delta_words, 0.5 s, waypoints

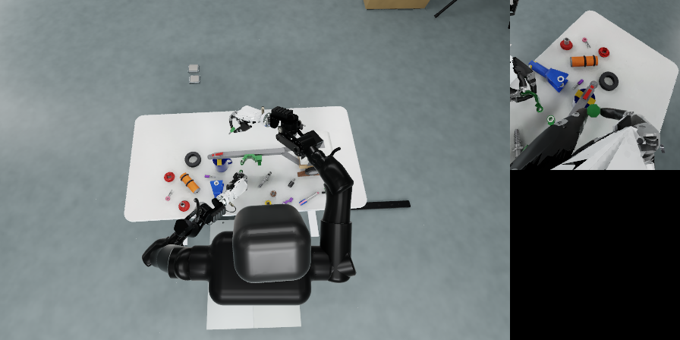R -77 873 497, -64 73 -24, -55 -22 80, 13, tips -17 124 197, -18 158 214, -29 117 165, -49 121 160, -70 124 156. L -67 1079 355, -9 72 69, 99 1 12, 6, tips 20 115 205, 22 154 208, 30 114 157, 51 119 153, 72 125 149. Camera 1207, 1 94 35, 100 -1 0

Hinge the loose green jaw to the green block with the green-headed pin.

R right 0 tipaway 0 close 13t500499500i500500500 L right 5 up 14 away 14 tipaway 1 tipright 1 close 6t500500500m500500500
